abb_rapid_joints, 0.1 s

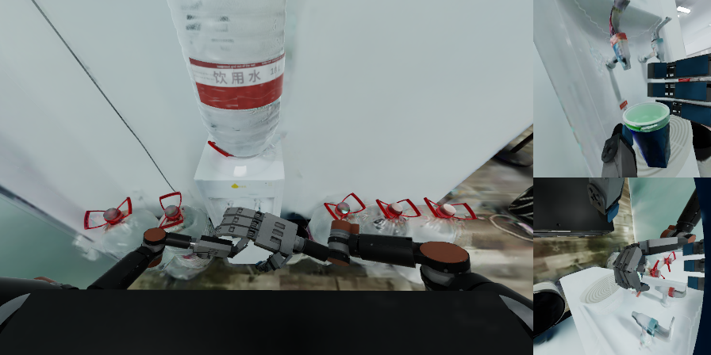R joints 141 -91 -16 51 -127 -49 5, 368 54 654, 9 34 -93, -74 -60 -29, 142, tips -102 -35 149, -162 -198 129, -134 -218 125, -109 -243 118. L joints -99 -80 -71 56 -90 -74 28, 508 154 560, 99 -15 -1, -15 -97 19, 44, tips -100 59 139, -112 135 142, -70 127 131, -41 137 124. Torso joints 350. Base. Head 0 48. Camera 129 -1 1291, 67 0 -74, 0 -100 0
T_ROB_R: MoveAbsJ [141.1,-91.1,-15.8,50.9,-126.5,-49.2,5.4], vmax, fine, tool0;
T_ROB_R: g_MoveTo 142.0;
T_ROB_R: Set_thumb [-101.8,-34.7,149.3];
T_ROB_R: Set_index [-161.8,-197.9,128.9];
T_ROB_R: Set_middle [-134.4,-218.4,125.1];
T_ROB_R: Set_ring [-109.5,-243.0,117.9];
T_ROB_L: MoveAbsJ [-99.2,-79.7,-71.4,56.2,-89.7,-74.5,27.7], vmax, fine, tool0;
T_ROB_L: g_MoveTo 43.9;
T_ROB_L: Set_thumb [-100.0,59.4,139.2];
T_ROB_L: Set_index [-111.7,135.3,142.2];
T_ROB_L: Set_middle [-70.0,126.5,131.3];
T_ROB_L: Set_ring [-41.4,137.4,123.9];
Set_torso [350.0];
Set_base [0.0,0.0,0.0];
Set_head [0.0,47.8];

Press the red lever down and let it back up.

T_ROB_R: MoveAbsJ [142.9,-88.6,-14.1,57.0,-125.5,-45.8,3.6], vmax, fine, tool0;
T_ROB_R: g_MoveTo 141.5;
T_ROB_R: Set_thumb [-101.7,-34.7,149.3];
T_ROB_R: Set_index [-161.4,-197.3,129.4];
T_ROB_R: Set_middle [-133.9,-217.8,125.6];
T_ROB_R: Set_ring [-108.8,-242.0,118.6];
T_ROB_L: g_MoveTo 41.9;
T_ROB_L: Set_thumb [-99.6,59.6,139.0];
T_ROB_L: Set_middle [-70.1,126.7,131.4];
T_ROB_L: Set_ring [-41.6,137.8,124.2];
